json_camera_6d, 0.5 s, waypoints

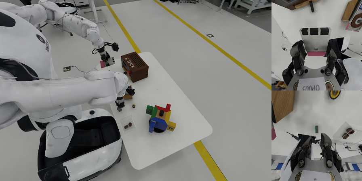R -118 117 940, -8 67 74, 61 62 -49, 28. L -222 -224 1024, 20 57 80, 24 76 -60, 73. Camera 865, 0 -62 -78
{"right": {"position": [-0.118, 0.117, 0.940], "rotation": [0.785, -0.415, 0.460, 0.615, 0.616, -0.493], "gripper": 0.028}, "left": {"position": [-0.222, -0.224, 1.024], "rotation": [0.950, -0.311, -0.012, 0.240, 0.759, -0.605], "gripper": 0.073}}

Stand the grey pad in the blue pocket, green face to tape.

{"right": {"position": [-0.118, 0.141, 0.968], "rotation": [0.783, -0.420, 0.459, 0.618, 0.613, -0.492], "gripper": 0.028}, "left": {"position": [-0.222, -0.224, 1.024], "rotation": [0.950, -0.311, -0.012, 0.241, 0.760, -0.604], "gripper": 0.066}}
